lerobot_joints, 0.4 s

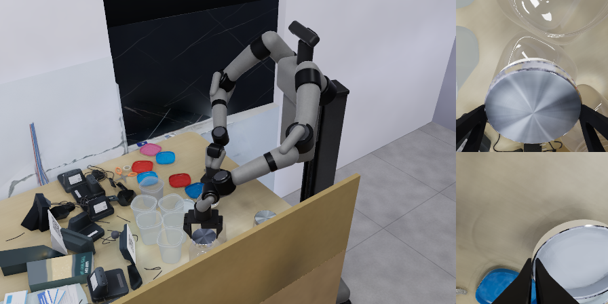R joints -45 18 -80 -92 -36 26 -69, 374 40 57, 0 0 -100, 71 70 0, 3. L joints -47 47 -48 -67 -26 -14 -70, 509 339 133, 0 0 -100, -94 35 1, 84. Camera 846 1494 1302, -29 -77 -56, -94 35 0
{"right_j1.pos": -45.0, "right_j2.pos": 18.4, "right_j3.pos": -79.9, "right_j4.pos": -92.3, "right_j5.pos": -36.3, "right_j6.pos": 25.8, "right_j7.pos": -69.4, "right_grip.pos": 4, "left_j1.pos": -47.0, "left_j2.pos": 47.2, "left_j3.pos": -47.6, "left_j4.pos": -66.9, "left_j5.pos": -25.7, "left_j6.pos": -14.5, "left_j7.pos": -70.3, "left_grip.pos": 94}

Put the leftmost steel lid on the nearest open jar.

{"right_j1.pos": -45.0, "right_j2.pos": 18.4, "right_j3.pos": -79.9, "right_j4.pos": -92.3, "right_j5.pos": -36.3, "right_j6.pos": 25.8, "right_j7.pos": -69.4, "right_grip.pos": 0, "left_j1.pos": -47.2, "left_j2.pos": 47.3, "left_j3.pos": -48.1, "left_j4.pos": -67.1, "left_j5.pos": -25.9, "left_j6.pos": -14.0, "left_j7.pos": -70.3, "left_grip.pos": 100}
